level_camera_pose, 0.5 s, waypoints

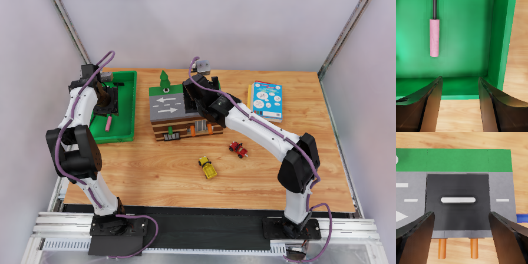R 7 723 573, -12 51 85, 99 -2 15, 70. L -349 829 577, -2 90 44, 100 -1 7, 41. Camera 960, 0 86 51, 100 0 0
R502681393488551585599498515070 L413707394498590544600499507041

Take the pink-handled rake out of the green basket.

R501679394487549586599500515070 L400719401501595531600500496042
